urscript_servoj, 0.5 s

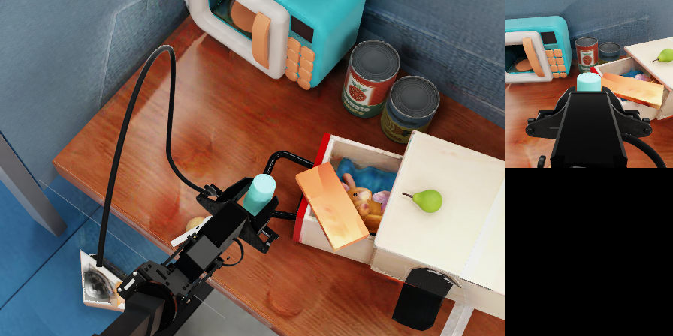R joints 23 -11 70 30 -43 -12, 266 56 154, 95 3 -32, 1 -100 -7, 30. Camera 28 -131 915, 32 26 -91, 63 -77 0
servoj([0.4024, -0.1990, 1.2254, 0.5208, -0.7489, -0.2035])
rq_move(112)

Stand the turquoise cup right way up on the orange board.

servoj([0.1130, -0.3100, 1.1562, -0.0361, -0.3851, -0.1808])
rq_move(145)
